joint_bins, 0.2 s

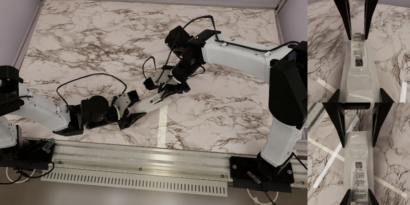R joints 45 112 82 -51 -34 -72, 217 -60 82, -30 49 -82, 87 49 -2, 22. L joints -70 107 28 55 -8 -4, 173 15 46, 45 -80 -39, -87 -49 0, 51. Camera -104 -57 716, 41 4 -91, 8 -100 0

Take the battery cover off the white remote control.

127 128 131 124 127 126 44 128 128 128 129 128 128 28
